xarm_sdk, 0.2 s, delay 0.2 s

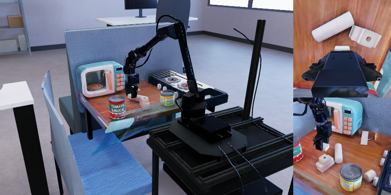R 312 97 54, -1 0 -100, -99 -12 1, 29. Camera -681 590 503, 80 -46 -39, -50 -87 0
arm.set_servo_cartesian([312.2, 97.4, 54.1, 179.3, -0.1, -83.0])
arm.set_gripper_position(498)

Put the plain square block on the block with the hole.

arm.set_servo_cartesian([283.6, 74.0, 79.9, 180.2, 0.0, -93.3])
arm.set_gripper_position(0)
